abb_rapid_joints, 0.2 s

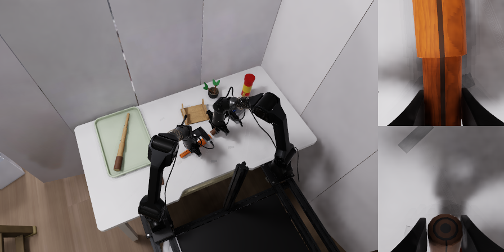R joints 28 115 -67 0 44 105, 316 -138 43, 1 2 -100, -97 -23 -2, 26. L joints -43 120 -67 -14 30 45, 273 14 20, 4 -23 -97, -98 -22 1, 27. Camera -333 279 1292, 49 -20 -85, -38 -92 -1
T_ROB_R: MoveAbsJ [28.3,115.4,-67.3,-0.4,44.2,105.0], vmax, fine, tool0;
T_ROB_R: g_MoveTo 26.2;
T_ROB_L: MoveAbsJ [-43.1,120.1,-66.6,-13.6,30.5,45.3], vmax, fine, tool0;
T_ROB_L: g_MoveTo 27.1;

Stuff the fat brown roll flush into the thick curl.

T_ROB_R: MoveAbsJ [28.7,116.2,-66.9,-1.2,44.2,105.1], vmax, fine, tool0;
T_ROB_R: g_MoveTo 15.6;
T_ROB_L: g_MoveTo 15.8;
